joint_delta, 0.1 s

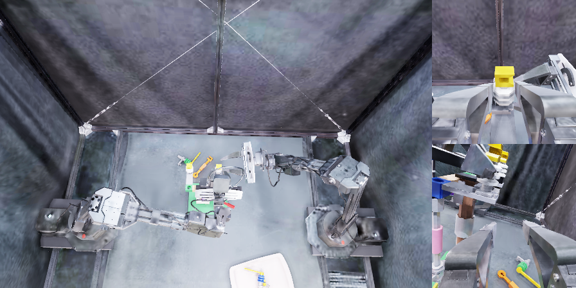R joints -46 17 37 -56 -78 13, 195 -30 212, -16 98 12, 95 13 28, 30. L joints -6 28 -14 73 92 -105, 153 -10 268, 96 0 -27, 0 -100 -1, 24. Camera -214 17 1256, 43 -1 -90, 2 -100 3

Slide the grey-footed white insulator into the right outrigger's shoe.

R500500500500500500501 L500498503500498499512
